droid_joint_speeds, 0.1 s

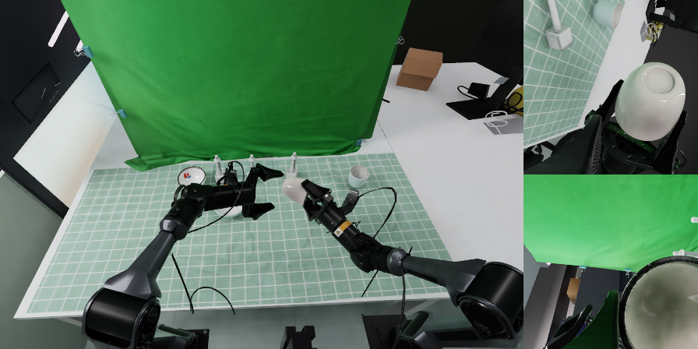R joints 37 85 -31 1 -54 85, 336 -53 257, 80 59 8, 10 0 -99, 75. L joints -15 83 -64 -75 49 -12, 328 40 284, 35 -87 -36, 36 -23 90, 99. Camera -84 70 855, 64 0 -77, -3 -100 -2

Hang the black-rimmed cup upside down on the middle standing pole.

[0.00, 0.00, 0.00, 0.00, 0.00, 0.00, 0.32, -0.21, 0.28, -0.12, -0.20, -0.14, 0.11, 0.00]
